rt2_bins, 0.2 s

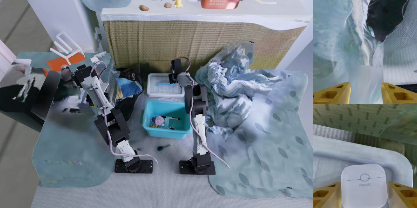R 590 -74 29, 57 -3 -82, 16 -98 14, 45. L 254 332 219, 1 0 -100, -10 -100 0, 32. Camera -188 47 994, 51 1 -86, 2 -100 0

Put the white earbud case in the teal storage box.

0 128 128 128 128 128 128 144 128 128 128 128 128 128 166
